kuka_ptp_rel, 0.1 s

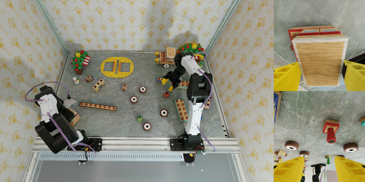R joints 3 125 106 -86 -26 52, 359 -207 92, -27 42 -87, -79 -61 -4, 50. L joints 40 74 50 -67 0 69, 152 418 90, -2 -1 -100, -54 -84 2, 63. Camera -165 3 954, 49 -1 -87, 0 -100 1

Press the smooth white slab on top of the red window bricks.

R: GRIP(49.9)
L: PTP_REL {A1 0.00, A2 0.18, A3 -0.02, A4 0.04, A5 -0.02, A6 0.00}
L: GRIP(22.2)
